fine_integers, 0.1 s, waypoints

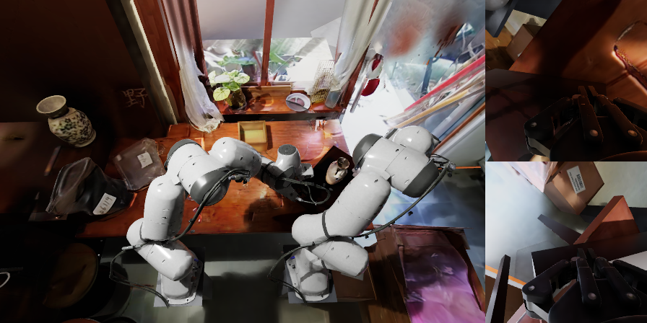R 316 -663 77, -26 29 -92, -66 65 39, 11. L 291 -263 77, -16 -26 -95, 66 69 -30, 10. Camera -198 0 1203, 52 0 -85, -2 -100 -1
31596,-66330,7652,11371,-27297,-5668,1118,29101,-26250,7702,-11160,-28421,4701,1044

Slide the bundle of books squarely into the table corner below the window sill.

31477,-66462,7056,11485,-27287,-5690,1109,28645,-26453,7019,-11115,-28450,4746,1045
